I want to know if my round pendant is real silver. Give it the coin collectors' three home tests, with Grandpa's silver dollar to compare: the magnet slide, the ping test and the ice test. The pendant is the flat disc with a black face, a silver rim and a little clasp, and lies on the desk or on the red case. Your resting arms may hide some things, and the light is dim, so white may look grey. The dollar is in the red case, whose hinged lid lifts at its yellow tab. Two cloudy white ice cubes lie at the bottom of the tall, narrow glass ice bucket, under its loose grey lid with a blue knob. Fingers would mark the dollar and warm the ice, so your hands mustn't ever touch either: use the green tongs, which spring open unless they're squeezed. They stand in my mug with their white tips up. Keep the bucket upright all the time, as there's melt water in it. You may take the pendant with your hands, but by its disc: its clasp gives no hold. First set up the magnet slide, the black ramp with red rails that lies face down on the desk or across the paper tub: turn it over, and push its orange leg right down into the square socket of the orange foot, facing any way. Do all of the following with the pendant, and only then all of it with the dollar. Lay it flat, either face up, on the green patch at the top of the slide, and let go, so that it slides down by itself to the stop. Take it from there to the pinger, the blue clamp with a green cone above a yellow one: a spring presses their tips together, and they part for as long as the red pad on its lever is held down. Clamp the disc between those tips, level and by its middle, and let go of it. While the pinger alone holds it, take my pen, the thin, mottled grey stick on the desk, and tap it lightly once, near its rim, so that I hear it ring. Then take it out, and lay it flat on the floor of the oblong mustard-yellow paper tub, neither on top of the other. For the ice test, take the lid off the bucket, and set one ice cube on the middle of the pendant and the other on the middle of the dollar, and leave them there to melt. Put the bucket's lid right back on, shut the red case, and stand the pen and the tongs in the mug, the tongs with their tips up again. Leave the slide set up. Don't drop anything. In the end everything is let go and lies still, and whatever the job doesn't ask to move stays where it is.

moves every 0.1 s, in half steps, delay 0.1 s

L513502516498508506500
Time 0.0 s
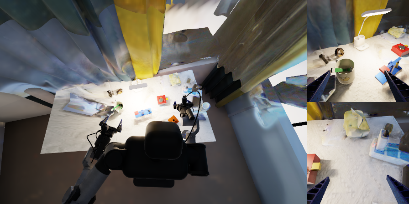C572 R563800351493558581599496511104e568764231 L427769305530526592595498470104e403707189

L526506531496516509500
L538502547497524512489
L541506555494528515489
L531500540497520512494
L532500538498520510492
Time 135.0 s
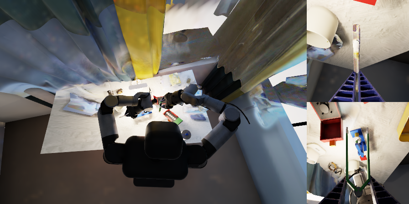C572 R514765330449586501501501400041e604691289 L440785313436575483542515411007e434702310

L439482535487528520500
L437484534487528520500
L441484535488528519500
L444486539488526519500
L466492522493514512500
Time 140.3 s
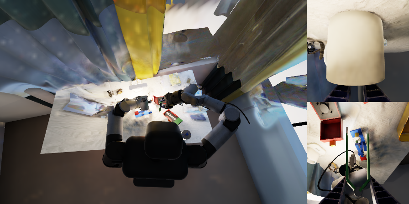C572 R514765330449586501501501400041e604691289 L418802338414550503497501400021e445723306

L546450498501500487500
L551460494502498475500
R480502500 L545478491502496466500
R461504500 L542496490503498462500
R438502502 L536502487503496462495
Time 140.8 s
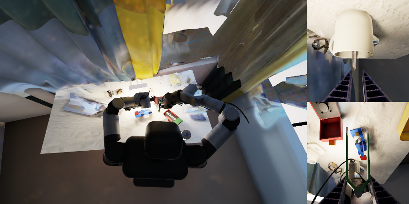C572 R512765330449586501501501400041e602691290 L428794336424565502500503400021e439713309

R432502505499498502500 L536502487503496462495e456448501
R455502504 L525500493503498477500e480456502
R461504505 L521496496502500479500
R445504507 L529502489502496466500
R443502501 L535500489503496462500
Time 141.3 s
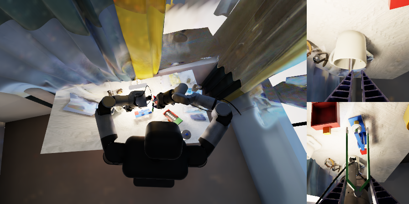C572 R498766330448585500501500400041e594692297 L435795333446584502504505400017e428703308

R459502504 L538504484503496462500
R481500505 L536504483503496462495
R494500504 L535502485503496462495
Re500510500 L538502484501496461495
L536502483501496461500
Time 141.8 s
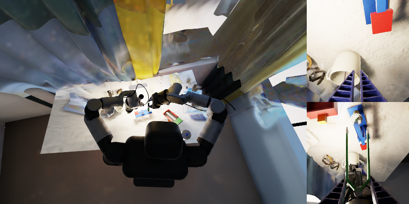C572 R491766330448585500502501400041e588693300 L445796330478597503510505401012e412698302

L535502485503494462500
L535502485503494462500
L535500485503496462500
L533500484503496462500
L533500484503494464500
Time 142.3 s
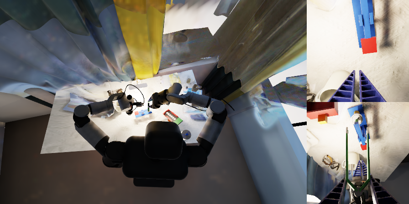C572 R491767331448585500502501400041e588694300 L454797327513599506516504401010e399697292

L528502486503494468500
L520500489501498477500
L515500491502498481495
L515498496501498483495
L514500493500498485500
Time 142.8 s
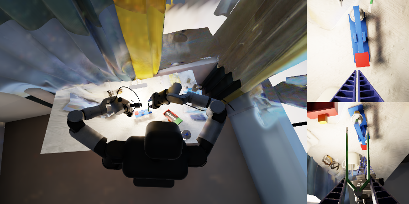C572 R491767331448585500502501400041e588694300 L460797324536593509520502402004e392697284

L512500498501496487500e487512484
L506500496501498492500e490510487
L508498497501498492500
L511498496500498489500
L511498496501498487500
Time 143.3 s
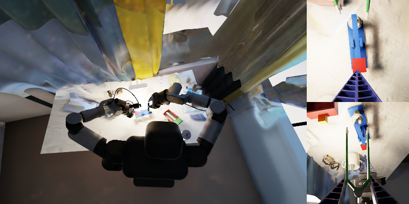C572 R491767331448585500502501400041e588694300 L463798323545589510521500402001e389699281

L504498500501498494500
hold
hold
L501498503
L501498503
L502498501
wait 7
R498518499
R496534500
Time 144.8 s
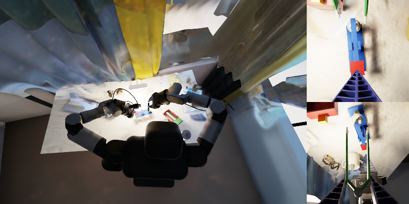C572 R490767331448585500502501400041e587694300 L464798322548587511522500403001e389699280

R496528498499502497500
R497522501
R496522500
R498524499
R498520499499502497500
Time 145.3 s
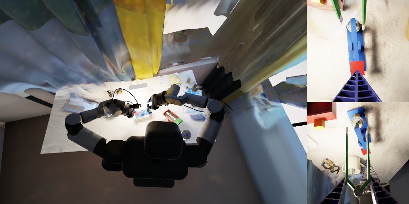C572 R489774331449586500501501400041e586697301 L464797322548587511522500403001e389699280

R500514500
R500512500
R499512502
R500516500
R500516500
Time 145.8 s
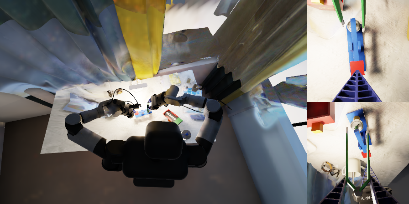C572 R489777331450586500500500400041e585698301 L464797322548587511522500403001e389699280

R502510501
hold
hold
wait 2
R501500498500500500490
hold
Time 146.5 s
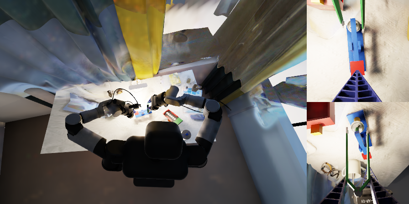C572 R489779331450586501500500400041e584699301 L464797322548587511522500403001e389699280

R501500498500500500461
R501500498500500500462
R500500500500500500463
R500500500500500500463
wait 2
L499516502
L499534502
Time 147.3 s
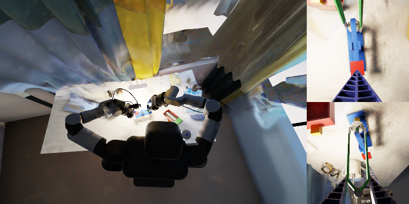C572 R489779331450586501500500400038e584699301 L464798323549587511522500402001e389700280

L496542498
L495540496
L496536498
L495534496
R506494501 L495520496
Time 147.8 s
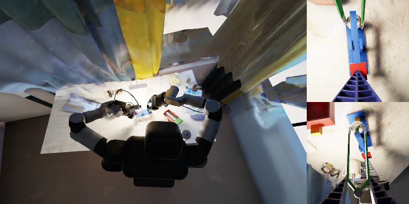C572 R489779331450586501500500400038e585699301 L464806323549586511522500402001e390705281

R514490504 L494512493
R521490507 L494508493
R523494508 L493508495
R521498507 L493508495
R517498505 L494508493
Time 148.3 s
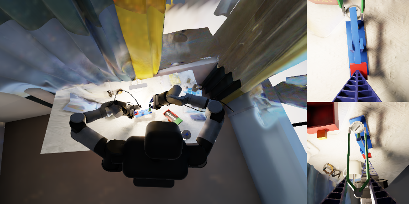C572 R494778332450587500500500400038e587699300 L464807323549586511522500402000e391706282

R515498506 L494508493
R511498505 L494508493
R508498506 L494508493
R510498507 L494508493
R511498505 L496508494
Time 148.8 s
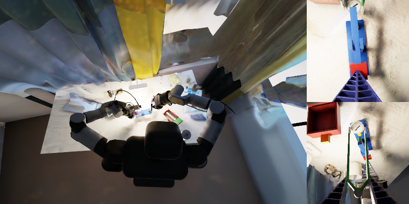C572 R497778333450587500500500400038e590699299 L464807323549586511522500402000e391706282

R511498505 L497504497
R506498502 L497502497
L499502497
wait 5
R507476499 L498490499
R515454496500498500490 L498480499
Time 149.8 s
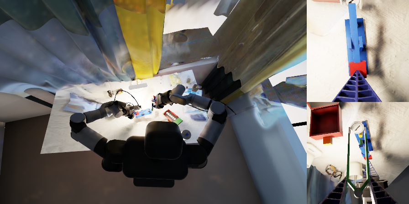C572 R499777333450587500500500400038e591698298 L464808323548587511522500403000e390705281

R508462466502490501490 L501472503503502499500
R501486437502484501490 L505468504
R499498428500482500490 L505470504
R501500428500482500490 L506468507
R500500426500482500490 L507464509
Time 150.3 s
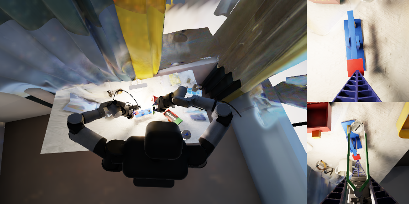C572 R501771322450586496510501400038e596694295 L463803321548587510522499402000e389702280

R500500424500482500490 L506462511
R500500454500490500490 L507474509
R500500454498490499490 L507486509
R501500437500484500490 L506490507
R501500422500480500490 L505490509
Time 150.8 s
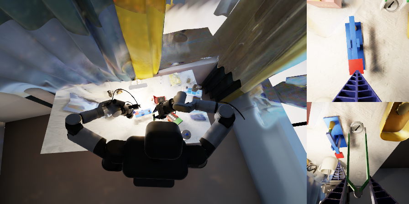C572 R501770307451586490522501402038e599693293 L463799321548587510522499402000e389700279

R501500452500490500490 L505492509
R500500454500490500490 L505492509
R501500437500484500490 L505490509
R500498424498482499490 L505492509
R500498454500490500490 L505492509
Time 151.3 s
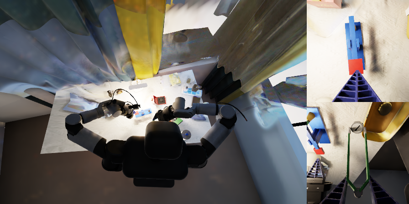C572 R501770292453586483535501406038e600693292 L463799321548587510522499402000e388700279

R500498461500490500490 L505492509
R499500456500488500490 L505492509
R501500452500488500490 L505492509
R501500461500492500490 L506492507
R499500471500494500490 L503494503
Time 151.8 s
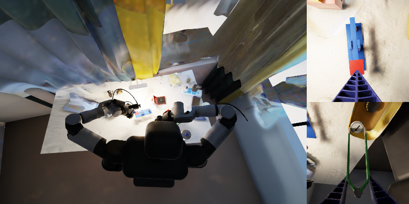C572 R501770281454586479543501410038e600692292 L463798322548587511522500402000e389699279

R500500476500494500490
R499500478
R499500482500496500490e500510500
R500498485e500510500
R497498486499496502490
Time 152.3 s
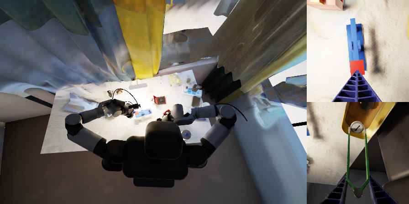C572 R502770277455587478546501411038e600693292 L463798322549587511522500402000e388699279

R500500485
R499500487500496500490
R499500487
R500500491
R501500494
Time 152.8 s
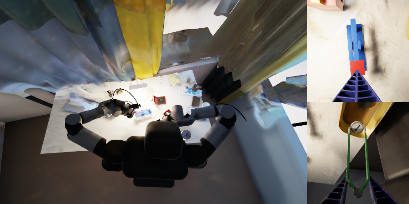C572 R501770274455586477548501412038e600693292 L463797322549587511522500402000e388699279

hold
hold
hold
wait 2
R499526497
R497550497
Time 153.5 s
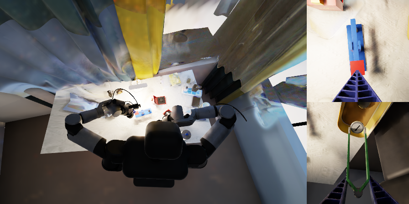C572 R501771274455586477549502413038e600694292 L463797322549587511522500402000e388699279

R500540496
R500532500
R497536501
R498536499
R500528500498504499490
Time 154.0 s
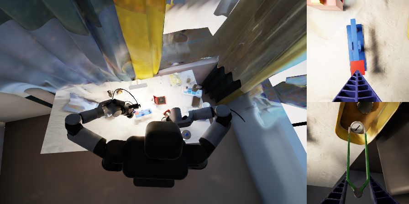C572 R501780273455586476549501413038e599700293 L463797322549587511522500402000e388699279

R500522500
R501514498
R500512500
R499514502
R499514502
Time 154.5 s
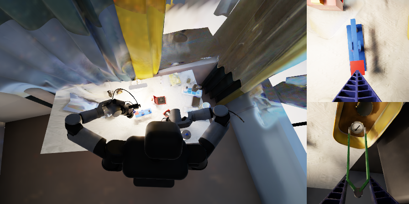C572 R501785273455586477548501412038e598703293 L463797322549587511522500402000e388699279

R501514503
R501516503
R500512500
R500506500
hold
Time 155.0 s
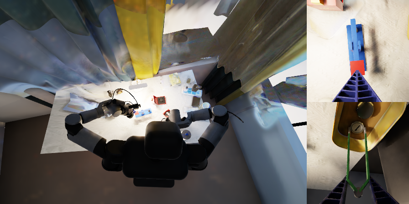C572 R501788273455586477548501412038e598705293 L463797322549587511522500402000e388699279

hold
hold
R501500503500500500509
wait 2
R500500500500500500509
hold
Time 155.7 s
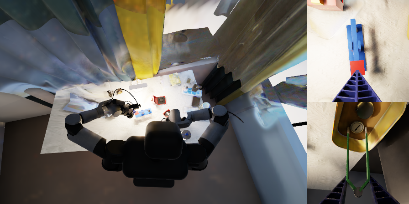C572 R501788273455586476548501412040e598705293 L463797322549587511522500402000e388699279

hold
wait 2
R499476502
R499452502
R499440502
R500438500
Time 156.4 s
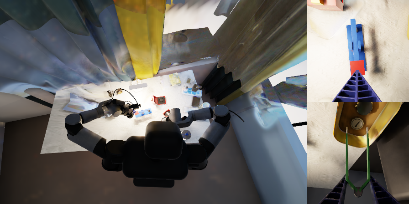C572 R501782273455586476547500412041e599701293 L463797322549587511522500402000e388699279

R503442508499504502500
R506446516498510506500
R512466532496520509500
R516484544494530513500
R521494546492534514500
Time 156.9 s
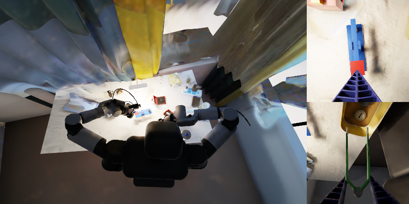C572 R502770278448583479537500407041e605694287 L463797322549587511522500402000e388699279

R522496549492534514500
R522496551493534512500
R522494551493534512500
R522494551492534514500
R523496552490534513500
